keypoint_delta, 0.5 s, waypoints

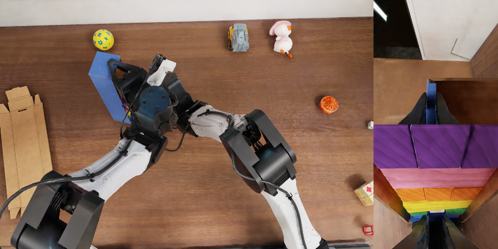R -150 872 382, -82 55 19, 22 -1 97, 16. L -164 623 388, -66 -1 75, 0 100 1, 8. Camera 896, 0 93 37, 100 0 0

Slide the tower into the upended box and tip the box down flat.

R544487492496499486502498514 L498499499500492500500508500
